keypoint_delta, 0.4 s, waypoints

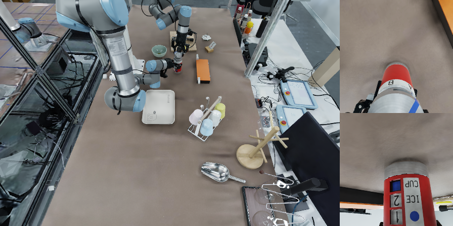R 71 915 1149, 66 41 63, -69 -1 72, 68. L 72 835 1153, -11 98 -18, 84 0 -55, 72. Camera 1000, 0 81 58, 100 0 0

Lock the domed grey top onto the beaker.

R499502500472501528528502470 L501506500464500520532500478
